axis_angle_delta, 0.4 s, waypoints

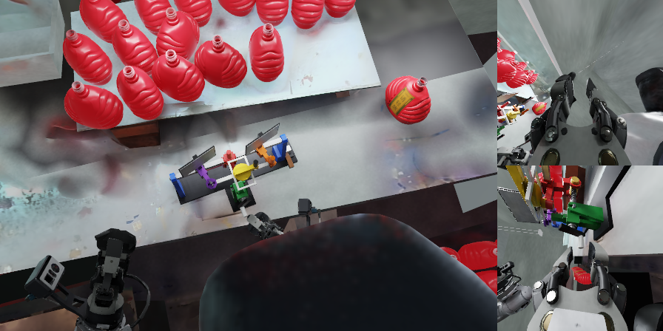R 344 -24 54, 81 57 -14, 3 -27 -96, 28. L 298 210 424, 69 -43 58, -63 4 78, 18. Camera 163 35 1042, 31 -8 -95, -26 -97 0

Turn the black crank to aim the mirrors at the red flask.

right position: 1.4 1.1 -0.2; rotation: 0.00 0.70 0.71 0.2; gripper: 2.9
left position: 0.0 0.0 0.0; gripper: 1.9
